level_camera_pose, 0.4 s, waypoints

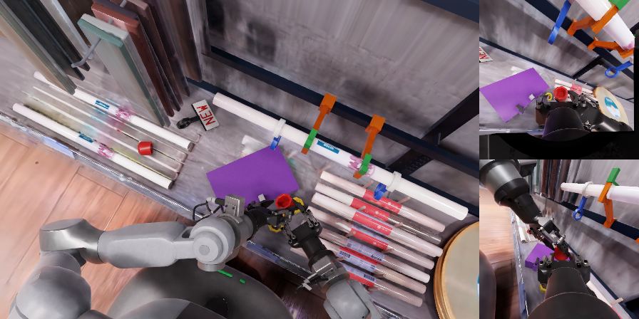R 125 1070 201, -38 43 82, 81 -27 52, 44. L 116 1065 200, 59 71 39, 81 -49 -32, 69. Camera 1291, 0 96 29, 100 0 0
R531767300462543582581473552044 L529766300559571539581451468069

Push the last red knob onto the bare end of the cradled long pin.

R531768300461543581581474553031 L516759298556573540583448478063
